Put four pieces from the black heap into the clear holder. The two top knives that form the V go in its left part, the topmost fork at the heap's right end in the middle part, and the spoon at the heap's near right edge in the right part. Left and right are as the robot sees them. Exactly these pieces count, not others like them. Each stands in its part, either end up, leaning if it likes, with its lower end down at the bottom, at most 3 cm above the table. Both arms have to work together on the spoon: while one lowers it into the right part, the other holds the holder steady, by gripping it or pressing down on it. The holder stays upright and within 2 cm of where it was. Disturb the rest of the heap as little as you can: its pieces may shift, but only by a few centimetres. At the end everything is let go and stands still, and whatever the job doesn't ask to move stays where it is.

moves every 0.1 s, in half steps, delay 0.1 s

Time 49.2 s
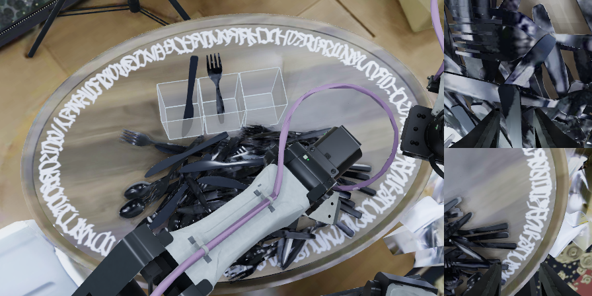C571 R579664306507597523596500471029 L525691292496598519474518405025

L491518506501496506500
L491518506501496506500
L491516506501496504500
L491514506
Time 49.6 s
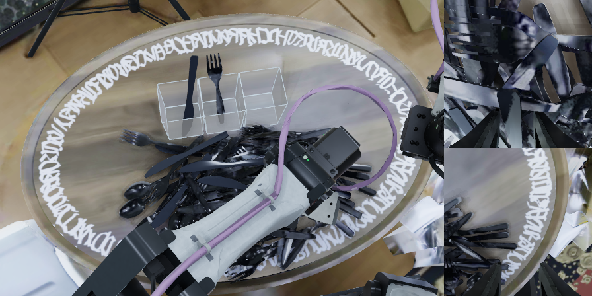C571 R579664306507597523596500471029 L525692292495598519474518405025

L491514506501496504500
L489514504499496506500
L489514504499496506500
L489514504499496506500
L491514505
L491514505
L491514505
L491514505
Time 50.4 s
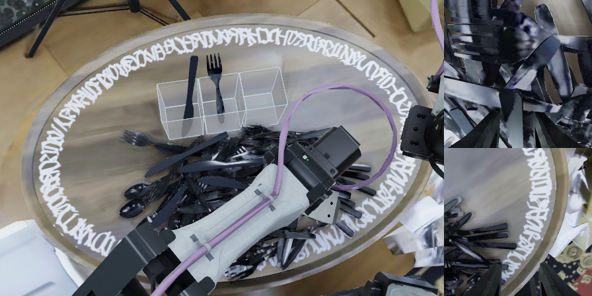C571 R579664306507597523596500471029 L525692293496598520474518405025

L493514505
L493512505
L493510505
L493510505
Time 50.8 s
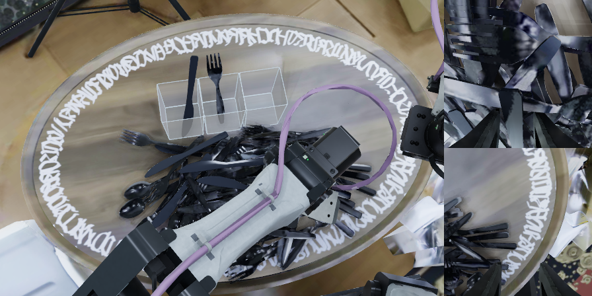C571 R579664306507597523596500471029 L525692293495598519474518405025

L493510505
L493510505
L493510505
L493510505
L493510505
L493510505
L493510505502498502475
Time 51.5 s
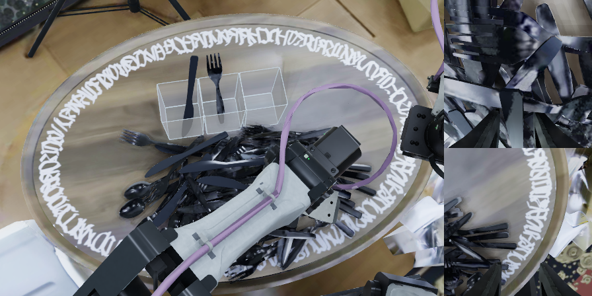C571 R579664306507597523596500471029 L525692293495598519475517405025

L493510505502498502475
L493508503502500502490
L494506501502500502490
L494506499500500502490
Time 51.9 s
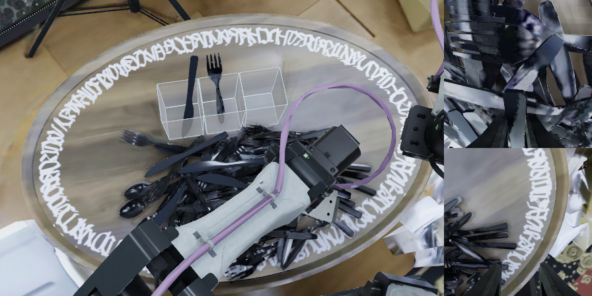C571 R579664306507597523596500471029 L525693293494598520475518405011

L494508499
L494508499
L494506501
L494506499
L501502496
L507498493500500498490
L519494487
L530490481499500496490
L532482479499500494490
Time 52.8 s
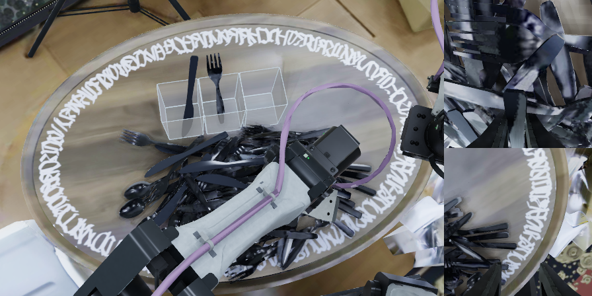C571 R579664306507597523596500471029 L525693293494598520476518405011

L537472476497502491490
L530450479497502491490
L523430484497502493490
L510412492500496488490
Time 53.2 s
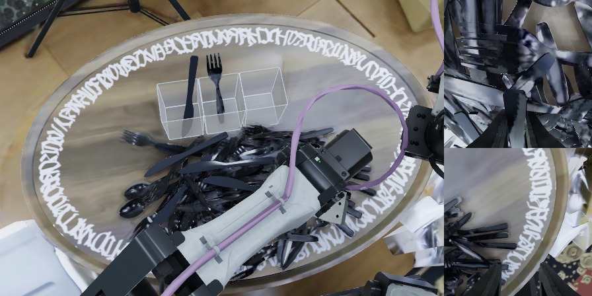C571 R579664306507597523596500471029 L528690292495598520476518405011

L501398494503492484490
L493396493503488482490
L491382505509482471490
L485378516512474464490
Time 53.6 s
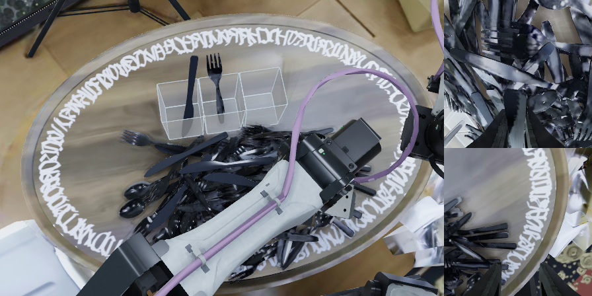C571 R579664306507597523596500471029 L528681292497598521481520404011

L478384521516468458490
L478394521516468456490
L481406517514468456490
L488410522516468454490
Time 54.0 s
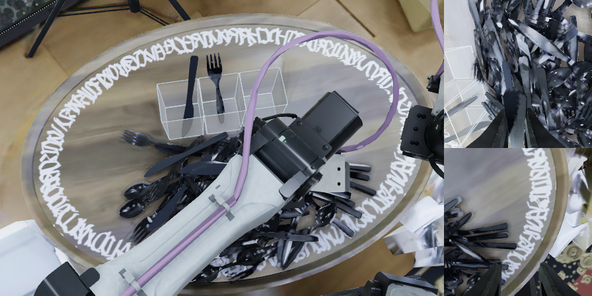C571 R579664306507597523596500471029 L523667297508596528500528404011

L490412525517468452490
L489412527519468451490
L489410529521468451490
L491410531521468451490
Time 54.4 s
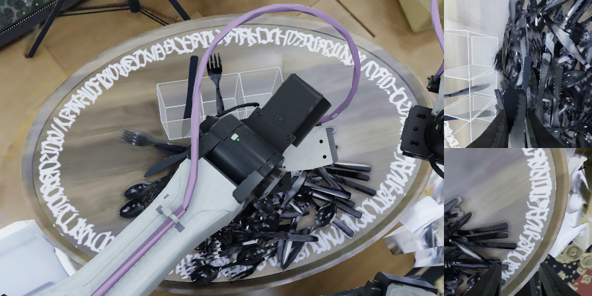C571 R579664306507597523596500471029 L518658301518591536523532408011

R488506490495504503500 L490412535523468449490
R477512480492508509500 L488414536523468449490
R456522460485516516500 L485416540523468449490
R439530443478522522500 L484414542525470450490
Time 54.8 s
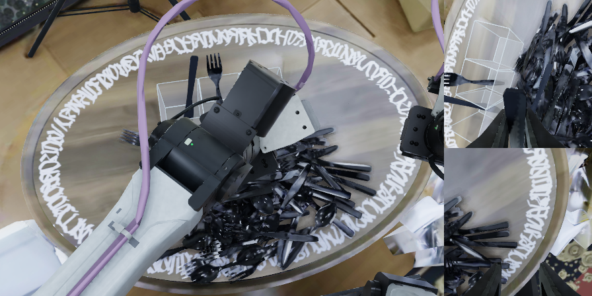C571 R579664305506597522595501469029 L513651307525585547545533417011

R447532446478520521500 L495428530521480459490
R443536441473524524500 L492430531523480459490
R440538437473528526500 L490430535524478457490
R447532444476522520500 L491436529523482463490
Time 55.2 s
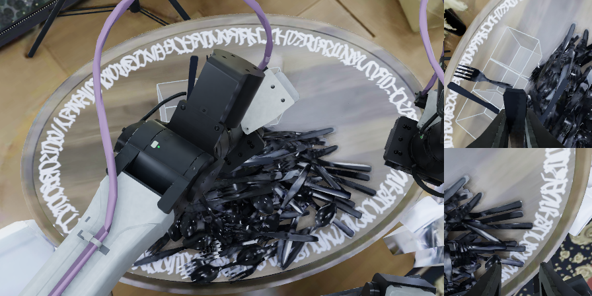C571 R571668299498599514592507460029 L509646312529578556562529427011

R444534439476524522500 L484430536525480462490
R440534439473526524500 L483430542528480458490
R449532444476522520500 L486436534525484464490
R445536444476524522500 L479438541527482462490
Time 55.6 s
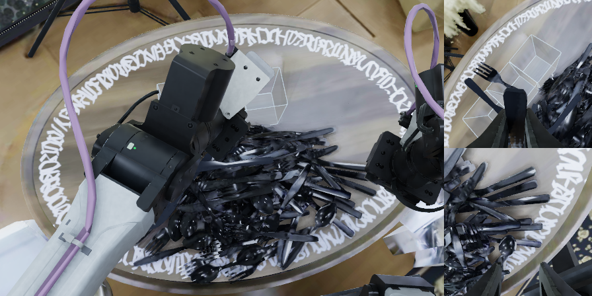C571 R563672292489599506586513451029 L504645318530571563574524438011

R441540441473526524500 L478436547529482460490
R447538446476522520500 L481438539529484464490
R449542454478522519500 L476438546529482462490
R456542462481520517500 L480436547531482463490
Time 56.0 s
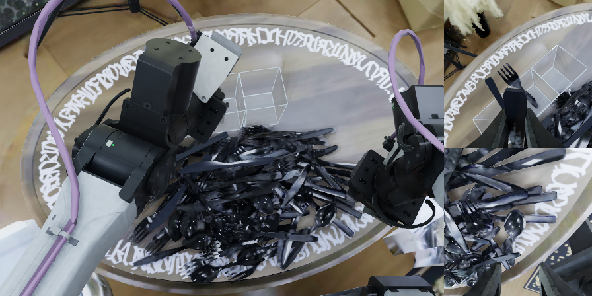C571 R556677285479598497579515441029 L497645325529565570584518449011

R461542467483518513500 L478438543531484465490
R470540476488514510500 L481440541528486468490
R476536486492510509500 L488442534528490470490
R482534489493508507500 L492446531525492474490
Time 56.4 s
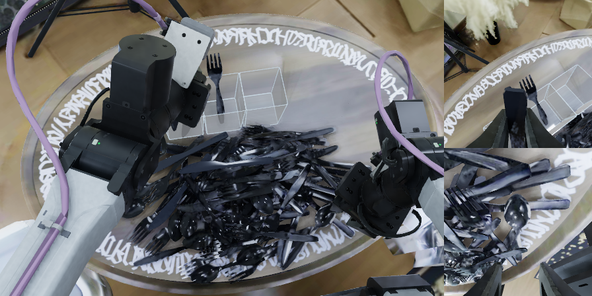C571 R551681281474596493574516435029 L492644331528558577591511459011

R485528491493504505500 L497454526522494479490
R488526490493502503500 L500458522520496481490
R490526488491502503500 L501462518519498485490
R491526484491502503500 L499466518517498485490
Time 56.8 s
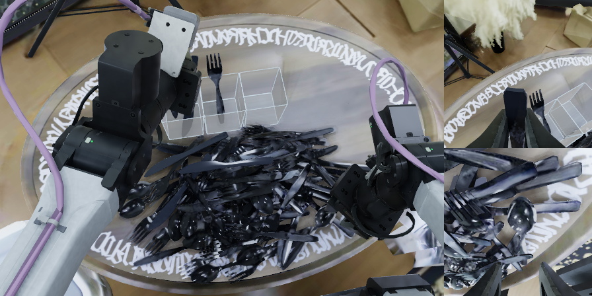C571 R549685281471596494572518433029 L489642335527551582594505466011

R493524484491502503500 L499466516517498487490
R493520484492500501500 L501468516517498487490
R495516485492500501500 L502468514517498487490
R495514483492500501500 L504468511516500489490
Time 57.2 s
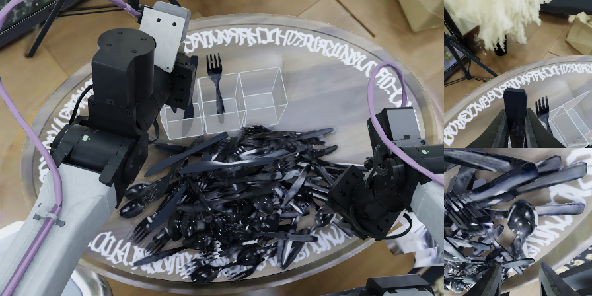C571 R549686282470595495571519432029 L487642337526549584595502470011

R495514483490500500500 L507466507516502491490
R495514481490500500500 L507466505516504493490
R495514481490500500500 L510466504515504495490
R497512481490500500500 L510468504513504494490
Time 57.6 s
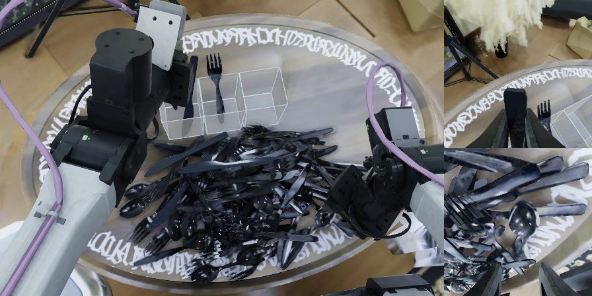C571 R549686282470595495571519432029 L487641338525547584596500471011

R497512481490500500500 L510468502513504494490
R497512481490500500500 L510468502513504496490
R497512481490500500500 L510468502513504496490
R495512481490500500500 L510468502513504496490
R497512483492500501500 L510468502513504496490
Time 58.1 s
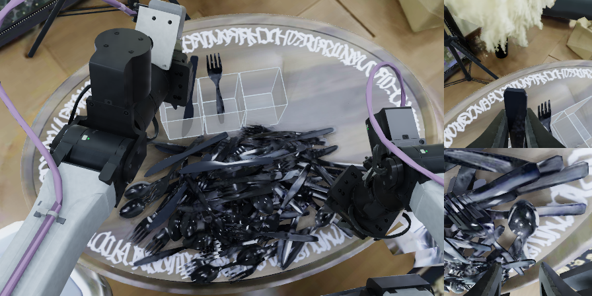C571 R548687281470595494571518432029 L487641338525547585596500471011

R496508487 L510468502513504496490
R497504491 L510468502513504496490
R499504492 L510470502511504496490
R499504492 L508476499509504495490
